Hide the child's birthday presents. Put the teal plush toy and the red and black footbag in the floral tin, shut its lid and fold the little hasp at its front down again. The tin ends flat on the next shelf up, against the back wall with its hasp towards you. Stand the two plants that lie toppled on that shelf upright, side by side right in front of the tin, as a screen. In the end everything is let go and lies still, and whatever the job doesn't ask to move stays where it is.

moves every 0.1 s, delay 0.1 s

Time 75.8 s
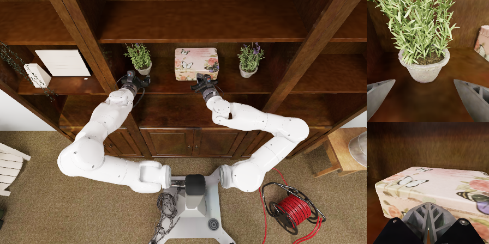C561 R519695431469518593595500531000e618686340 L438701434510537592599501489085e422642292

R499503507
R498503507
R498502506
R499504505
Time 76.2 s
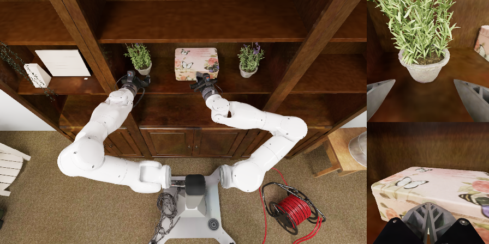C561 R518696433469518593595500531000e617687341 L438701434510537592599501489085e422642292

R500506504
R500506503
R500507503
R501509504
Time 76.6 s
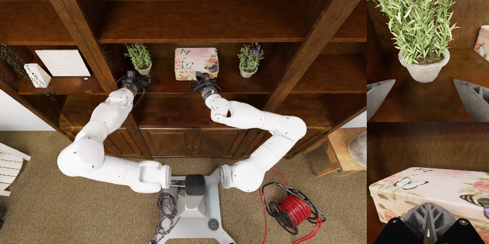C561 R517696435469516594595500531000e617687342 L438701434510537592599501489085e422642292

R501509504
R501509504
R501508504
R502508504
